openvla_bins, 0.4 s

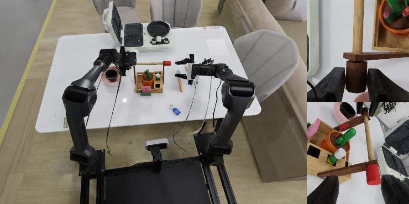R 131 -177 932, -87 -12 48, 1 -97 -24, 47. L -138 -215 975, 27 -4 96, 2 100 3, 24. Camera 885, -1 -50 -87

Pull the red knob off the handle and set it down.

128 128 128 128 128 128 147 128 138 119 131 128 128 38
